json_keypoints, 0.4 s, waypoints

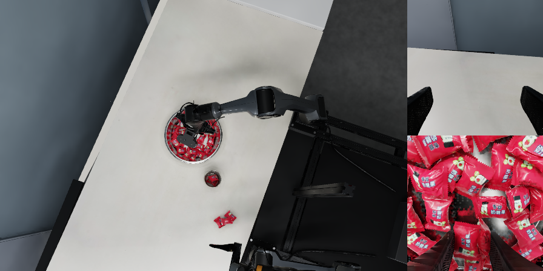R 406 -96 29, -3 -2 -100, 100 -9 -3, 38. L 190 335 339, 92 12 -37, 13 -99 0, 100. Camera 282 164 1463, 6 -16 -98, -93 -35 0
{"right": {"points": [409.0, -93.9, 148.7, 376.8, -93.9, 29.5, 434.3, -99.1, 28.0]}, "left": {"points": [79.7, 320.2, 383.7, 197.9, 275.3, 338.9, 182.5, 394.1, 339.5]}}

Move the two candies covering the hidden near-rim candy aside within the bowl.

{"right": {"points": [409.1, -93.9, 148.7, 370.6, -93.2, 29.8, 440.7, -99.7, 27.9]}, "left": {"points": [79.6, 320.3, 383.7, 197.8, 275.4, 339.0, 182.4, 394.2, 339.6]}}
